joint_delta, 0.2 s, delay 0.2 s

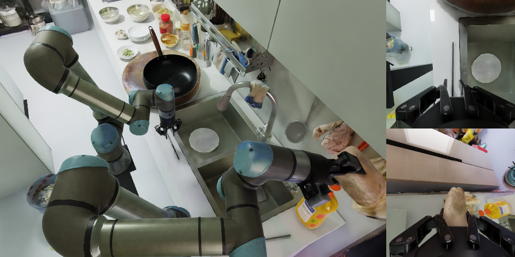R joints 65 -121 116 -153 -86 -92, 473 -414 738, 82 -41 -41, -37 18 -91, 54. L joints 66 -106 149 -133 -91 69, 297 285 236, 0 -1 -100, 99 -15 0, 35. Camera -28 -479 1334, 32 53 -79, 85 -52 0

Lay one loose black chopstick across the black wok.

R500500500500500500466 L502551520430500502499
